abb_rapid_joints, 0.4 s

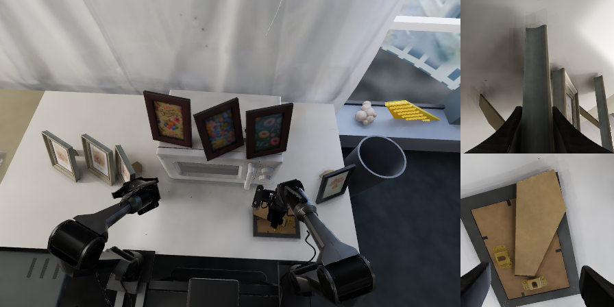R joints 19 85 -47 1 58 -55, 217 -208 104, -2 -1 -100, 96 -28 -2, 75. L joints -17 90 -35 58 54 88, 267 348 96, 31 61 -73, -56 74 38, 21. Camera 4 -38 992, 43 1 -90, 7 -100 2
T_ROB_R: MoveAbsJ [18.8,85.0,-47.3,1.4,58.2,-54.7], vmax, fine, tool0;
T_ROB_R: g_MoveTo 75.2;
T_ROB_L: MoveAbsJ [-17.2,89.9,-35.3,57.9,54.4,87.7], vmax, fine, tool0;
T_ROB_L: g_MoveTo 20.9;

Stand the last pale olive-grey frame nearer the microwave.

T_ROB_R: g_MoveTo 75.9;
T_ROB_L: MoveAbsJ [-17.4,90.0,-34.9,58.3,54.3,86.7], vmax, fine, tool0;
T_ROB_L: g_MoveTo 57.8;
